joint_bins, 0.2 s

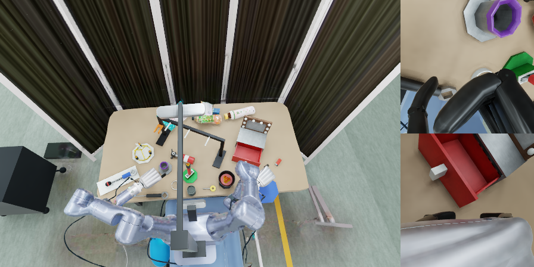R joints 63 -107 -17 -105 41 127 31, 296 -408 102, 68 -4 -73, 43 -79 44, 37, tips -11 91 131, -25 116 151, -27 73 96, -43 81 86, -57 79 69. L joints -28 -72 8 -90 113 73 33, 284 196 94, 5 -36 -93, 47 -82 33, 75, tips 27 71 139, 43 134 148, 37 72 85, 53 78 76, 67 77 62. Camera -114 -38 1331, 48 -2 -88, -6 -100 -1

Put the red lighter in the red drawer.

135 116 89 126 137 121 142 111 128 128 128 128 128 128 128 128 128 128 128 128 128 128 128 112 130 129 118 130 107 141 190 128 128 128 128 128 128 128 128 128 128 128 128 128 128 128
